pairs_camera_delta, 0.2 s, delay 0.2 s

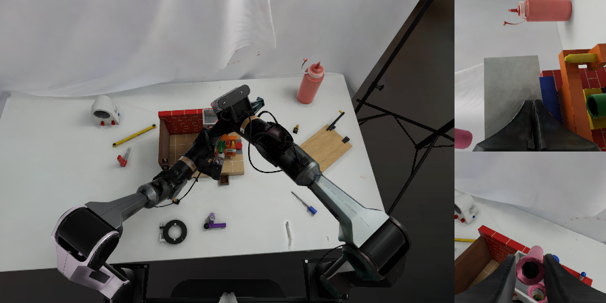R -16 -115 727, -50 -45 74, 82 -53 24, 23. L -26 -54 830, 58 -65 49, -10 54 84, 0. Camera 940, -1 -42 -91

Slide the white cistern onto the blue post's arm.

R: position x=+0 y=+0 z=+0 grip=-23 | L: position x=+1 y=-1 z=+0 rotation rx=+0.1 ry=+0.1 rz=+0.4
